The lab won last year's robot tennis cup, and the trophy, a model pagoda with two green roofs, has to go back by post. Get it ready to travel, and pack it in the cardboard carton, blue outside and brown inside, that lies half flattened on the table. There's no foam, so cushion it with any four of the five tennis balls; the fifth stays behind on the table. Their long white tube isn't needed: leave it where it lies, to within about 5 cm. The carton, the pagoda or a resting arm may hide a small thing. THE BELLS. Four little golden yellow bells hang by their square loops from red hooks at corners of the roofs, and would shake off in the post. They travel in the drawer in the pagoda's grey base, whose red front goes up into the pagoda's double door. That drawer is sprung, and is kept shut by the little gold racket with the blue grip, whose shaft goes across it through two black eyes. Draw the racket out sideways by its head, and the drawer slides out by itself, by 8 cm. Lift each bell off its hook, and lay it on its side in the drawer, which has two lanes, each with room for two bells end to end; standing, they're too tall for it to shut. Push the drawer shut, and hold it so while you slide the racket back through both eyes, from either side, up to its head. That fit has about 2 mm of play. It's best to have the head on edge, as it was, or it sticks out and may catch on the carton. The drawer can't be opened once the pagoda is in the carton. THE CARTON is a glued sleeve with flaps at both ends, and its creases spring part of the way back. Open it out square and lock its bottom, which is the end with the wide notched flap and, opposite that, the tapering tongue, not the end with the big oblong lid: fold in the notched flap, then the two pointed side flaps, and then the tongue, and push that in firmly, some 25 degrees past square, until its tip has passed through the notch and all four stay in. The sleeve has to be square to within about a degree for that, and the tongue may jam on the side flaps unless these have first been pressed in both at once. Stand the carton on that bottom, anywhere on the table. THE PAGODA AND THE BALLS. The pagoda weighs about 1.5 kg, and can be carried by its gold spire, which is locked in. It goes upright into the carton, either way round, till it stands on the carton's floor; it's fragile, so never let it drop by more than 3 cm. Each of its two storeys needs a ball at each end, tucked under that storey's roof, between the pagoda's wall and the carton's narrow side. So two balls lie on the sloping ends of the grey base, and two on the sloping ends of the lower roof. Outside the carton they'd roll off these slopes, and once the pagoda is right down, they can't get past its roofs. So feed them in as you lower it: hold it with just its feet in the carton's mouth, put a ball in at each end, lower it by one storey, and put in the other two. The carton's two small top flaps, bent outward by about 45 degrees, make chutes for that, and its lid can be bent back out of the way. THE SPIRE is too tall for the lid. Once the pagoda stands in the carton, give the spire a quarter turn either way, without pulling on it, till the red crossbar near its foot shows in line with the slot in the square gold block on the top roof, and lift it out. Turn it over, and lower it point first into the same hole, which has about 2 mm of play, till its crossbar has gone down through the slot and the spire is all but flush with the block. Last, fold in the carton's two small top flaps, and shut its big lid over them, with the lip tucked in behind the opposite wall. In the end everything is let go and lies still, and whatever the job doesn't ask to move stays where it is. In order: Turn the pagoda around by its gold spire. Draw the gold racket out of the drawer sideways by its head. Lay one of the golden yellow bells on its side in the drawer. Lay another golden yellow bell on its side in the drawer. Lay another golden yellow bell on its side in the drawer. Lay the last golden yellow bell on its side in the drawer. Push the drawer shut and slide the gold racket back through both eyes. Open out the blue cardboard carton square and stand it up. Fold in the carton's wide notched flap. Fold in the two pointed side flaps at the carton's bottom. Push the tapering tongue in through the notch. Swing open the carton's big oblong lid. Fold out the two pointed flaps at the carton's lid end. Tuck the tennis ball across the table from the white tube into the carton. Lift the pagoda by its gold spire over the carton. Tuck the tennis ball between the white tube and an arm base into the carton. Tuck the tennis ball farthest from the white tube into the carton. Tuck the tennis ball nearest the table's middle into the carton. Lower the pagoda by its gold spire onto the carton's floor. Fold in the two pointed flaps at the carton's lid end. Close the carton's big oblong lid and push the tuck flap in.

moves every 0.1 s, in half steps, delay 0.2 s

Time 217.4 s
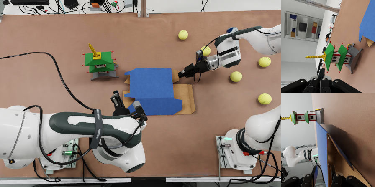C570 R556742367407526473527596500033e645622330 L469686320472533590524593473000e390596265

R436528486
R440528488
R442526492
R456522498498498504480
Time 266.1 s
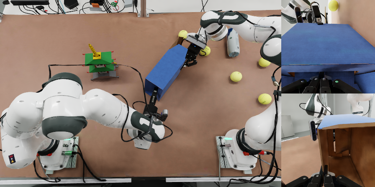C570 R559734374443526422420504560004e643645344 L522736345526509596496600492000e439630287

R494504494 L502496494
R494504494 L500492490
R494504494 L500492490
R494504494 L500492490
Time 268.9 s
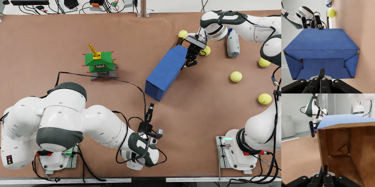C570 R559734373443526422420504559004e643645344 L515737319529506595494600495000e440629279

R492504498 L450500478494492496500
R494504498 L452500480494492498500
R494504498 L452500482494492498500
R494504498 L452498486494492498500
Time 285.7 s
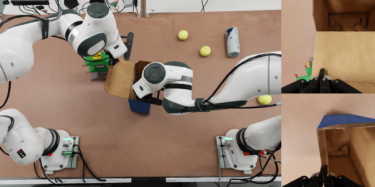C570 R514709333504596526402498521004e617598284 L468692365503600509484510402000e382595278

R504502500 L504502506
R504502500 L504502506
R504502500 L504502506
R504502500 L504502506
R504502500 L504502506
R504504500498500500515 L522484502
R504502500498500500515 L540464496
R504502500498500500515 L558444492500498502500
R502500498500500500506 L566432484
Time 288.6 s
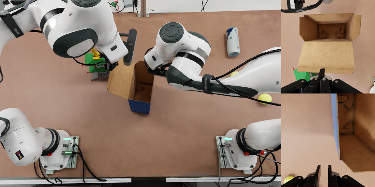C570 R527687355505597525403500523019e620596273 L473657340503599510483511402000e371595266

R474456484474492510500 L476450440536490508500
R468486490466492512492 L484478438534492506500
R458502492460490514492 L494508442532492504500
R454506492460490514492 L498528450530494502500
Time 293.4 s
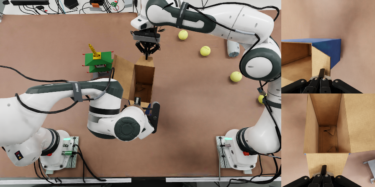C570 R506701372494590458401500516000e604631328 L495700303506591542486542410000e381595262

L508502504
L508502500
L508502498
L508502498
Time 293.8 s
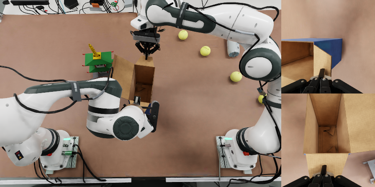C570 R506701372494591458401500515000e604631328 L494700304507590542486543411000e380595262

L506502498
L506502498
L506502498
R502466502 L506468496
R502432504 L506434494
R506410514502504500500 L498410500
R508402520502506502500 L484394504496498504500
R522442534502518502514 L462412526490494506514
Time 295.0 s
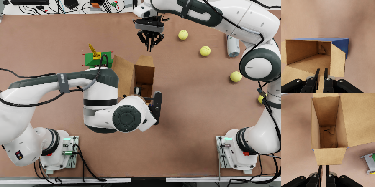C570 R510689378492591460402501521010e604631328 L494685310505590542488543410009e377595260

R560536542498538500508 L434468562480492506505
R544520518498528502500 L448472536482494504500
R542518516498530502508 L448468532482496504505
R542520520498532502508 L444464534480494504505
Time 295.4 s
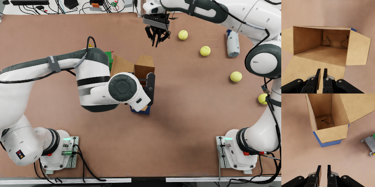C570 R518695390487592463407501536017e611630331 L487682324499593537492537408011e376595262

R550526530498538500507 L438460544480494504505
R542520518498530502500 L450464532482496502500
R544522522498532502507 L450464532482496500505
R544522524498534502508 L448464532480496500505
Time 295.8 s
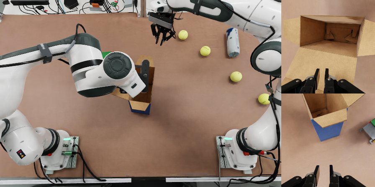C570 R525700396482592465412501548024e616628331 L480678333496594533495533406016e375595263

R550526532498538502508 L440462540478496500500
R538518520498530504500 L452466526480498500500
R540520522498530504507 L450466528480498498505
R542520524498534504507 L450468528480496498505
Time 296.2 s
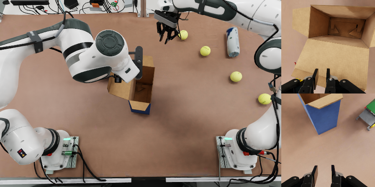C570 R531705403479592469419502559031e620627332 L474675342494596528497528404021e375595264

R548524532498538502507 L444466536478496498500
R538516520498532504500 L456472524480498498500
R540518522498532504508 L456474528478498496505
R540520526498534504508 L456476530478498494505
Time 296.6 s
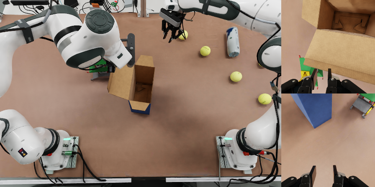C570 R538710410475593472428501569038e623627332 L466671351492597524501524403026e374595265

R548524532498538504508 L450476540476498494500
R536516520498532504500 L464482528480500494500
R538516524498532504507 L464488532480500494500
R540518528498536504507 L466492534478500494500
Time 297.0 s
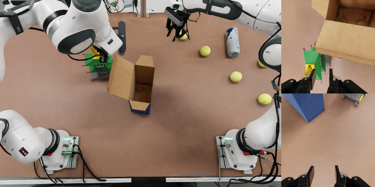C570 R544714416472593476437501578046e626627333 L458667359493598519504519402031e374594266

R544524536498540504507 L458494544476498494500
R534518524498532506500 L470496532478500494500
R536522526496532506507 L468500536478500492509
R536524530496534506507 L468506538478500490509
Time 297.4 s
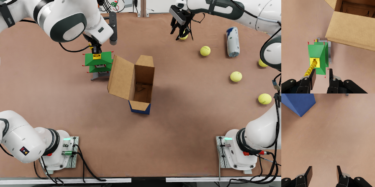C570 R551718423470593481449501586053e628627334 L450666367493599515506515401031e374594268

R540530540498540506507 L458508546478500490508
R528524530498532508500 L470506532482500490500
R530526532498534508508 L468510534482500490505
R532526534498536508507 L470516534482500490505
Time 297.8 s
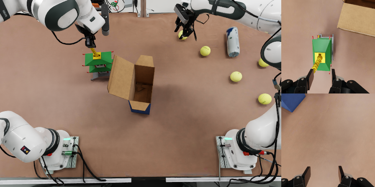C570 R557722429469594485460501592060e630628335 L442667375494599510508510401040e375595272

R540530542498540508507 L462522542480500488500
R530522530498532508500 L474518532482500488500
R534526536498534508507 L492510518486502490500
R538528542498538508507 L510500502490504490500
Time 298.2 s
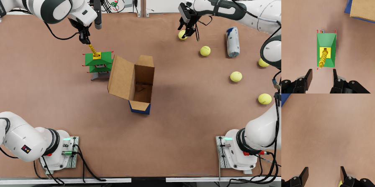C570 R563727435467594490473501596068e632630336 L434670382496600505511506401045e376595275

R540528546498540508507 L520494490492504492500
R546532554498542508508 L522492488492504490500
R546532556498544508507 L520494486492504492500
R542530558500542510507 L516496488492504494500
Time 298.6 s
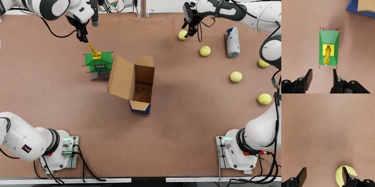C570 R570732441466594495487500599075e633632337 L432671385496600504512504401045e377595278

R526518544500532510500 L508498492494504496500
R520514540500528510507 L504500496
R516510536500526510507
R514508536500526510507
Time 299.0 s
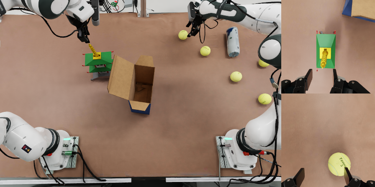C570 R577737448466594501502500600082e635635339 L434670383500600501510501400045e377595278

R514508532500524510500
R512506530500522508500
R508504526500520508500
R508502526500520508500
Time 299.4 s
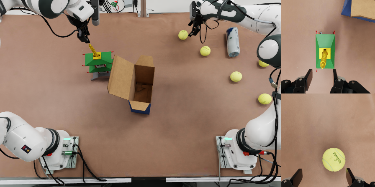C570 R580740451466594504510500600088e635637340 L434671383500600500509500400045e377595278

R506502524500518508500
R506504524500518508500
R504502522500516508500
R500500518500514508500
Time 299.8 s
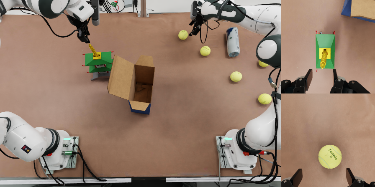C570 R582741453467594505514500599088e635638341 L434671383500600500509500400045e377595278

R498498516500512508500
R496496514500512508500
R494494512500512508500
R494494510500512508500
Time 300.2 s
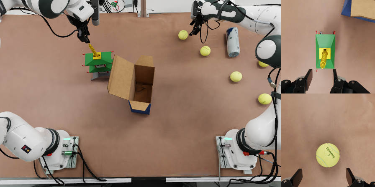C570 R583742454467594506516500599088e635639342 L434671383500600500509500400045e377595278

R494494510500510508500
R496496508500508506500
R498498506500506504500
hold
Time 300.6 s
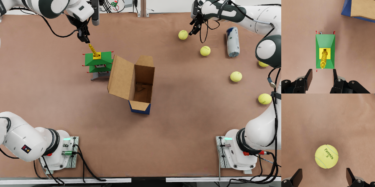C570 R583741455465593507519500598088e636639342 L434671383500600500509500400045e377595278

hold
hold
hold
R486520502 L494524504500500492500
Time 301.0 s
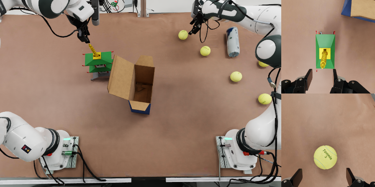C570 R583741456464593508522501598088e635639342 L434671383500600500509500400045e377595278

R470538504 L490548506500500486500
R462558506 L488570508502500482500
R460572510 L486588508502500482500
R466576512 L492594502504500486500
R472576514 L498594498504500490500
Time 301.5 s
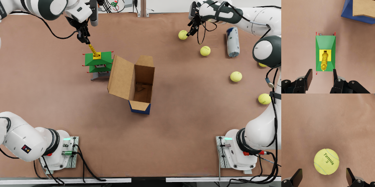C570 R579746456463593507522501598088e634642343 L434675384505600499509499400045e376595279

R482560514 L504584496504500494500
R488546514 L508576498
R496524512 L508562500
R502510510 L508554502
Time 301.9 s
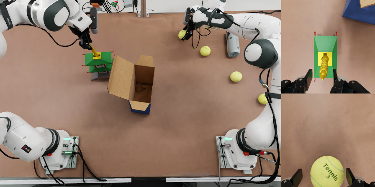C570 R573757456462592507522501598088e631650346 L433688384509600499509498400045e376595279

R506500508 L506538502
R506496506 L506524500
R506498504 L506516500
R506500502 L506512500
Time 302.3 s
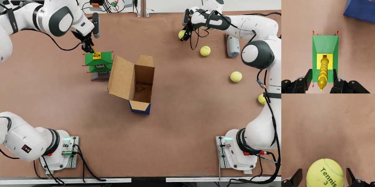C570 R572759457462592507522501598088e630653347 L433694385509600499510498400045e377595281

R506500500502498496460 L506512500504502498460
R506502500500498496460 L506512500504502498460
R506502498500498496460 L504510498502500498460
R504500498500498498460 L502508496500500498472
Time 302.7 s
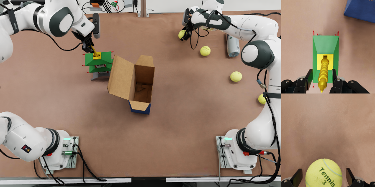C570 R573759458463592508522501598081e630653347 L434694385510600500509499400035e377595281

R502502498500498498460 L500506496500500498481
R502502498500500500460 L500504496500500500481
R502502498500500500460 L500504496500500500481
L500504496
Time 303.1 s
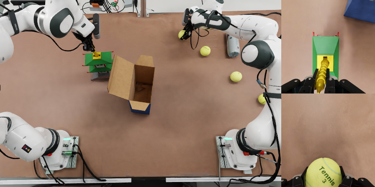C570 R573759458464593508521500598063e630653347 L434695385510599500509499400019e377595281

L500504496
L500504496
L500504496
L500504496
L500504496
L500504496
L498504496
L502504498500500506490
L506502498500500512490
R500476498 L508502498500498516490
R500456498 L506500500500498522490
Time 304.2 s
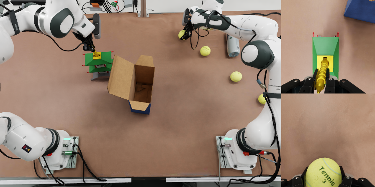C570 R573759458464593508521500598063e630653347 L434695385510599500508499400019e378595281

R500450498 L504500502500496522490
R498440496 L502494504498496518490
R496436490 L498488504496496516490
R496440488 L496486504496496514490
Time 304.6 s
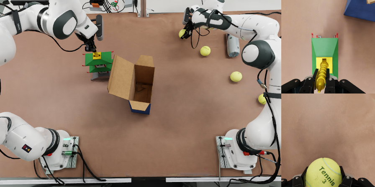C570 R574757459464593509522499598063e630652346 L436695384507600502507501400019e378595281

R496444484 L496482504496496514490
R496452484 L496480504496496514490
R496462484 L496480504498496514490
R496472484 L496474504498496514490
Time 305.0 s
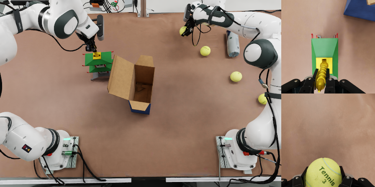C570 R574751460464593510522498598063e630649346 L436695384506600501507501400019e379596281

R496478484 L494468502498496512490
R496480484 L494462502498494512490
R496480484 L494458504498494512490
R496480488 L494462504498494512490
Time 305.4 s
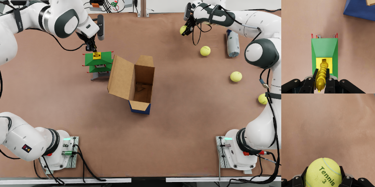C570 R574749459464593509522499598063e631648345 L436694384505600501507500400019e379596281

R498484490 L494464506500494512490
R498490494 L494462508500494512490
L492462508500496512490
L492462508500496512490
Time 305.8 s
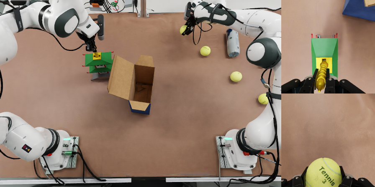C570 R573747458464593508521500598063e631646344 L437694384505600500507499400019e379596281

R498506502 L492462510500496510490
R498504504 L494462512502496510490
R498502506 L496462514502496506490
R498502506 L498464514
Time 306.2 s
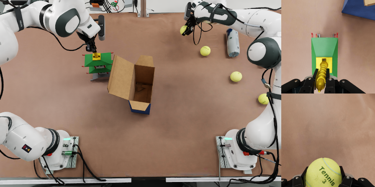C570 R573747457464593508521500598063e631645344 L436694383502600498508498400019e380596282

R498502506 L500468514
R498502506 L500478510
R498502506 L500488504
R498502506
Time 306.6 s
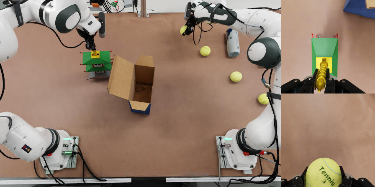C570 R574747457464593508521500598063e631645344 L436690384499600499509499400019e380596283

R498502506 L498502494
R496502506 L498504494
R496502506 L498504494
R496500506 L496504494
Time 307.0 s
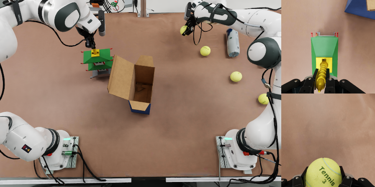C570 R574747457464593508521500598063e631645344 L436689385500600500509500400019e380596283

R496500506 L496504494
R496498506 L498502494
R496498504 L500500494
R496498502 L502498496
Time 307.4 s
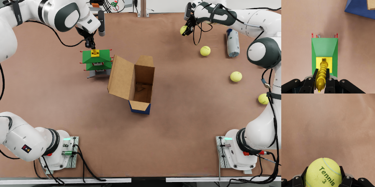C570 R574747457464593508521500598063e631645344 L436689385499600499510499400019e380596283

L502496498
L502496498
hold
hold
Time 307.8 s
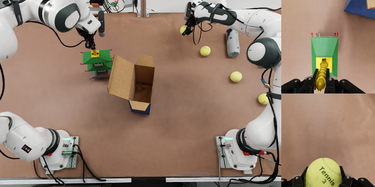C570 R573747458464593508521500598063e631646344 L436690385499600499510499400019e380596283

hold
hold
hold
hold
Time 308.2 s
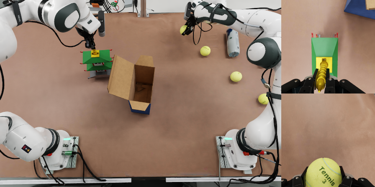C570 R573747458464593508521500598063e631646344 L436689385499600499509499400019e380596282

hold
hold
hold
hold
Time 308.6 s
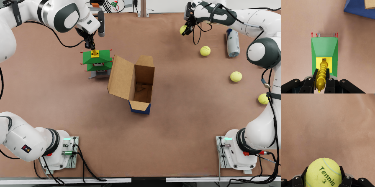C570 R573747458463593508521500598063e631646344 L436689384500600499509499400019e380596282

hold
hold
hold
hold
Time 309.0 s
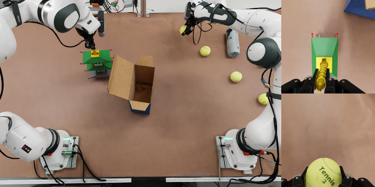C570 R573747458463593508521500598063e631646344 L436689384500600500509500400019e380596282

hold
hold
hold
hold
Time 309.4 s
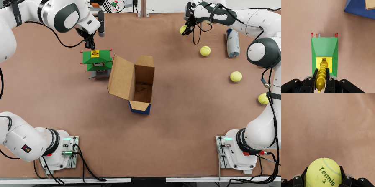C570 R573747458463593508521500598063e631646344 L436689384500600500509500400019e380596282

hold
hold
hold
hold
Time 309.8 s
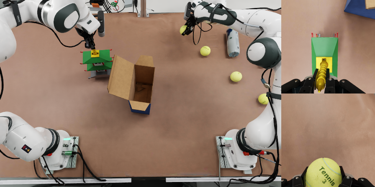C570 R573747458463593508521500598063e631646344 L436689385500600500509500400019e380596282

hold
hold
hold
hold
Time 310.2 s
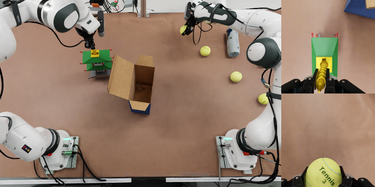C570 R573747458464593508521500598063e631646344 L435689385500600500509500400019e380596282

hold
hold
hold
hold
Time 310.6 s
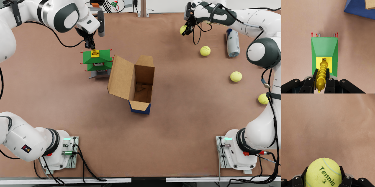C570 R573747458464593508521500598063e631646344 L436689385500600500509500400019e380596282

hold
hold
hold
hold
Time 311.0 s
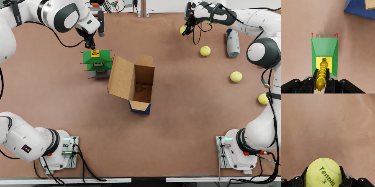C570 R573747458464593508521500598063e631646344 L436689384500600500509500400019e380596282

hold
hold
hold
hold
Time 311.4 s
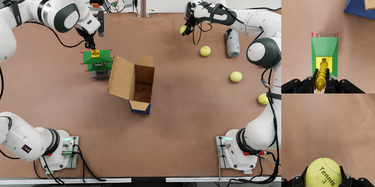C570 R573747458464593508521500598063e631646344 L436689384500600500509500400019e380596282

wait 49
L500476500
L500450500
L500424500
L498406498
